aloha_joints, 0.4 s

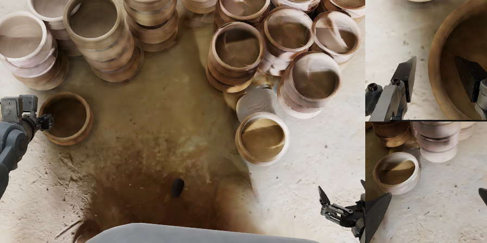R joints -121 55 43 114 31 -4 -10, 285 -328 222, 77 21 -60, 24 -97 -3, 101. L joints 69 -45 -12 -78 -55 31 -11, 430 451 58, 49 7 -87, 10 -100 -2, 45. Camera 100 20 1197, 29 3 -96, 10 -100 0
[1.202, -0.778, -0.208, -1.354, -0.961, 0.539, -0.190, 0.44, -2.106, 0.952, 0.749, 1.990, 0.543, -0.078, -0.172, 1.00]

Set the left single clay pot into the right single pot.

[1.178, -0.793, -0.185, -1.314, -0.952, 0.522, -0.189, 0.00, -2.106, 0.952, 0.749, 1.990, 0.543, -0.078, -0.172, 1.00]
